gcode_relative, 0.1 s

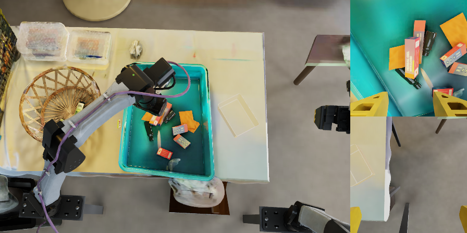R 274 -438 312, 44 3 -90, 3 -100 -2, 93. L 331 80 146, 8 -9 -99, -38 -92 5, 39. Camera -7 -13 1116, 30 2 -95, 6 -100 0

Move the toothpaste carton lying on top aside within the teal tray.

T2 G91 G1 X1.1 Y-0.8 Z-3.9 A0.0 B0.0 C0.0 S40.2
